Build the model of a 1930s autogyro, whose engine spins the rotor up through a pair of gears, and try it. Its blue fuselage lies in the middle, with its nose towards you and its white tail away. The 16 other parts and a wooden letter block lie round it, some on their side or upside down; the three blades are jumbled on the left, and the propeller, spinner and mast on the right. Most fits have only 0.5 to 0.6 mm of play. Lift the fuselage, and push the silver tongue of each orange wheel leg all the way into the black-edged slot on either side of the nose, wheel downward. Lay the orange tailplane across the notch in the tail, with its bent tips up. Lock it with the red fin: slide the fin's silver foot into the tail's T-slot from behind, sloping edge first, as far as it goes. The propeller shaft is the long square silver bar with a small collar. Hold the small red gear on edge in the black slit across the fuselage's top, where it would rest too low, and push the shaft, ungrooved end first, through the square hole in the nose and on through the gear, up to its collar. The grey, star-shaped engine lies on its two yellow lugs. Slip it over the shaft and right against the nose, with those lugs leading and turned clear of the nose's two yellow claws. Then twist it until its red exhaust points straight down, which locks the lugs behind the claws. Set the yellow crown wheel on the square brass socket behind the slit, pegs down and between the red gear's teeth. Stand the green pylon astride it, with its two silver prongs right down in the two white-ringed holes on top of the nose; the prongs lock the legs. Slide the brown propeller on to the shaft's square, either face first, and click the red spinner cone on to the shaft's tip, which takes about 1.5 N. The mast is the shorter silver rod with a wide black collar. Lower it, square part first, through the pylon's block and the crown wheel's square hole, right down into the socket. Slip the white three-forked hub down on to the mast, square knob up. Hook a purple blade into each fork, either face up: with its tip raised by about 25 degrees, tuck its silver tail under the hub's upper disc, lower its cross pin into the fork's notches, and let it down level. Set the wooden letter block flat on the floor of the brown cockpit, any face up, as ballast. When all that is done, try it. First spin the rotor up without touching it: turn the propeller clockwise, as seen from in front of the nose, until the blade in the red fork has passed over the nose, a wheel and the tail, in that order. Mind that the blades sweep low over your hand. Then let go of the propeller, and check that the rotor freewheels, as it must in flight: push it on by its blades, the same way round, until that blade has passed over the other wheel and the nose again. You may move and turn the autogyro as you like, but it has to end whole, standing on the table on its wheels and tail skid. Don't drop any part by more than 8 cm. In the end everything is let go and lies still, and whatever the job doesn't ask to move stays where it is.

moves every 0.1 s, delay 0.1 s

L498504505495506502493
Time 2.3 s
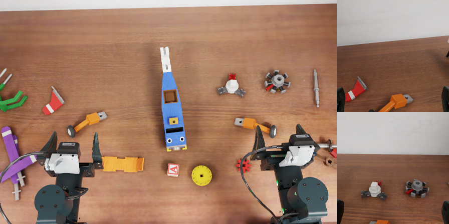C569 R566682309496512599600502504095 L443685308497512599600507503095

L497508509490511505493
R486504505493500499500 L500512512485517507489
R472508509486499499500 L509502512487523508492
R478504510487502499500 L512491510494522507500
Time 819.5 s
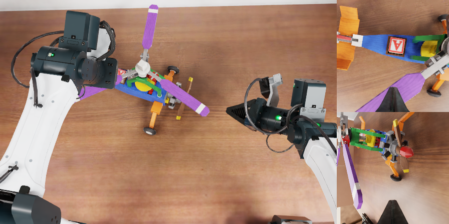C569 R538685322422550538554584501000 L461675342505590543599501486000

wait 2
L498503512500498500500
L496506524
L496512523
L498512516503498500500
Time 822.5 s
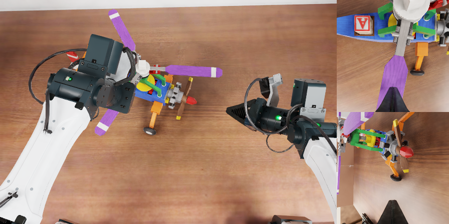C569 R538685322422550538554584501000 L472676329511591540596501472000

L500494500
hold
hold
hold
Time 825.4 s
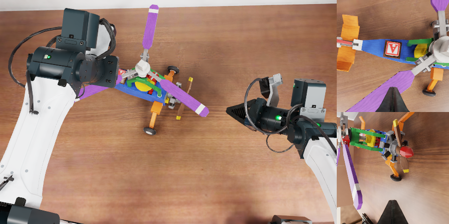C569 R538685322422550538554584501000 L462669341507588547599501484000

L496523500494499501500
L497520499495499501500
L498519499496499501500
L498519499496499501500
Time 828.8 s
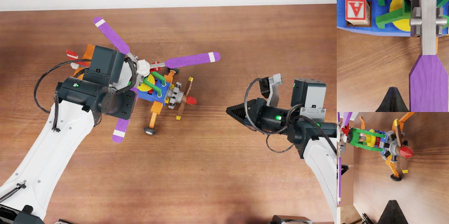C569 R538685322422550538554584501000 L470687328509593536596501473000

L506455505508501498500
L505469503507501498500
L505479501505501498500
L504482500504501499500
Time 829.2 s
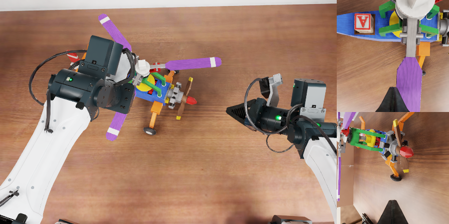C569 R538685322422550538554584501000 L471679329510592538596501473000

L504482500504501499500
L504482500504501499500
L503484501504501499500
L502489500503500499500
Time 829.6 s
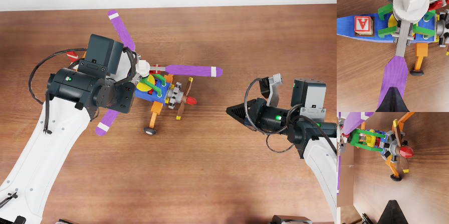C569 R538685322422550538554584501000 L472676329511591540596501472000

L501495500
hold
hold
hold
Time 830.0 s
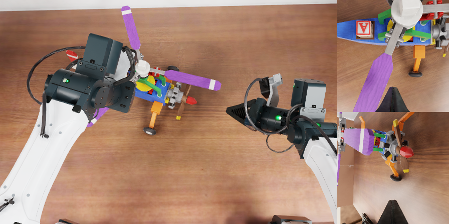C569 R538685322422550538554584501000 L472674329511590542596501472000

hold
hold
hold
hold
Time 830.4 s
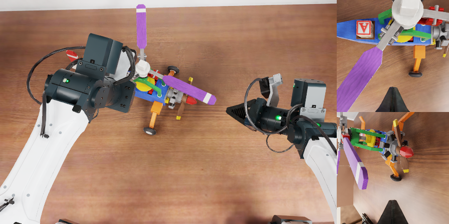C569 R538685322422550538554584501000 L472674329511590542596501472000

hold
hold
hold
hold
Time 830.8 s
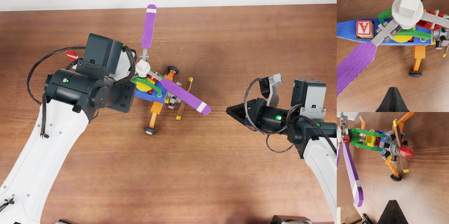C569 R538685322422550538554584501000 L472674329511590542596501472000

hold
hold
hold
L491493510500497500500
L483487518500494500500
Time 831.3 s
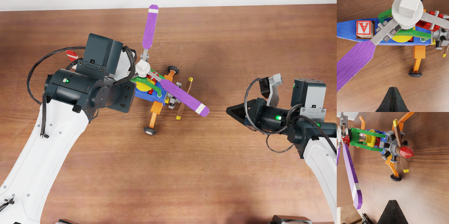C569 R538685322422550538554584501000 L472674329511590541596501472000

L480484524500493500500
L481493520499494500500
L485506516498495500500
L488514512497496500500
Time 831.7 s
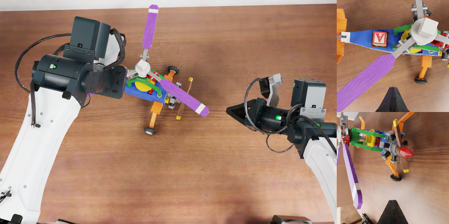C569 R538685322422550538554584501000 L467668335509589544598501479000

L490517512497497500500
L491516512498497500500
L492516510
L492517507498498500500
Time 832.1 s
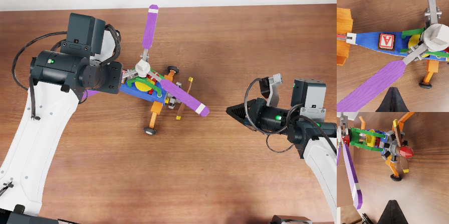C569 R538685322422550538554584501000 L465670338507589544598501482000

L492519506497498500500
L492522505496498501500
L492523504495498501500
L493522502495498501500
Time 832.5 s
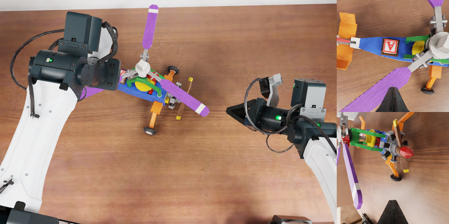C569 R538685322422550538554584501000 L463670340507588546599501484000

L494520501495499501500
L495518500495499501500
L495518500495499501500
L495518500495499501500
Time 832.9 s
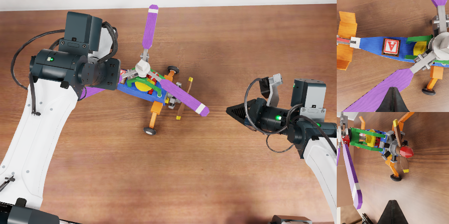C569 R538685322422550538554584501000 L463671340507589546599501484000

L495517500496499501500
L496515499496499500500
L497509499
L499503500
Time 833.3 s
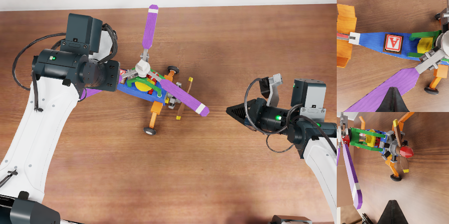C569 R538685322422550538554584501000 L462675340506590543599501485000

hold
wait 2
L498490511500499500500
L495479521
L495490526502498500500
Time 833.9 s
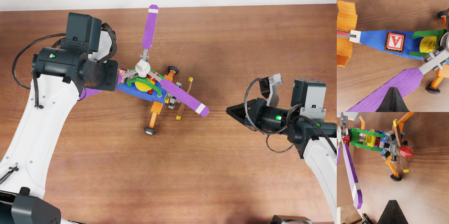C569 R538685322422550538554584501000 L461675341505591540599501486000

L497506524504498499500
L500518513503500500500
L499527504
L500528495
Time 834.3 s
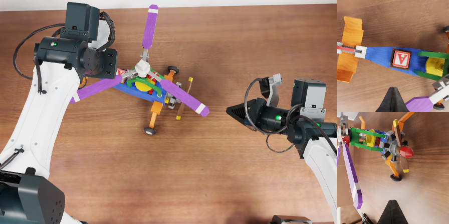C569 R538685322422550538554584501000 L460678349504590544599501488000

L500524492
L503514482499502500500
L506501474501503500500
L512489469503505500500
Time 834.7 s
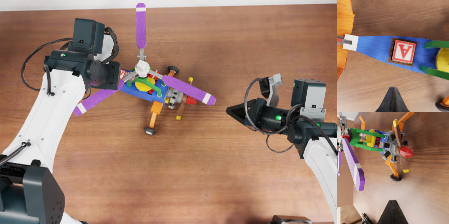C569 R538685322422550538554584501000 L459689345504592539599501488000

L517482469505507499500
L521484474505508499500
L521489477504508499500
L519491482503507499500
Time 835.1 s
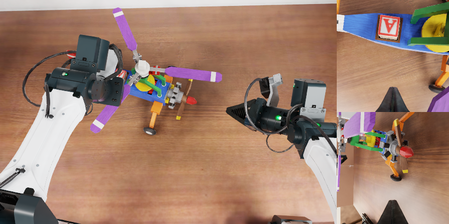C569 R538685322422550538554584501000 L464688335506592540598501482000

L518490485503507499500
L517489488503507499500
L517489488503507499500
L515480489503506499500
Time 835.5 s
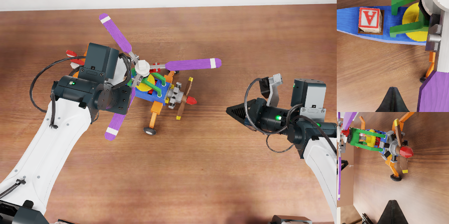C569 R538685322422550538554584501000 L468688331508591540597501477000

L512470491503505499500
L509459494503504499500
L508446502507503498500
L507455505508502498500
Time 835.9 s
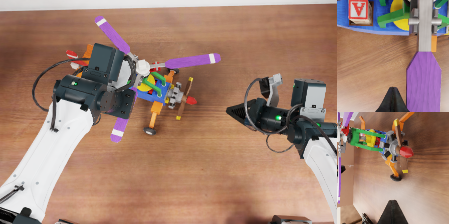C569 R538685322422550538554584501000 L470682328509593536596501473000

L506469504507502498500
L505480500505502499500
L505482500504502499500
L505481500504502499500
